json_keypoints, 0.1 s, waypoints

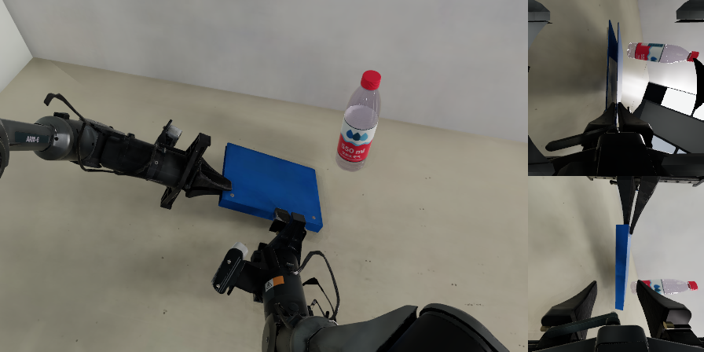R 354 21 74, 86 31 -41, 49 -25 84, 66. L 402 123 105, 22 -83 -51, 30 -44 85, 4. Camera 18 -54 691, 58 16 -80, 26 -97 0
{"right": {"points": [250.5, -15.6, 122.6, 332.8, 31.8, 37.7, 374.4, 10.8, 109.5]}, "left": {"points": [375.2, 222.6, 165.3, 405.3, 117.4, 114.6, 398.1, 127.7, 94.5]}}

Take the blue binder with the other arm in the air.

{"right": {"points": [250.2, -14.8, 122.3, 333.2, 32.5, 38.4, 374.0, 11.4, 109.2]}, "left": {"points": [375.9, 224.1, 166.5, 406.5, 119.5, 115.2, 400.3, 128.0, 98.1]}}
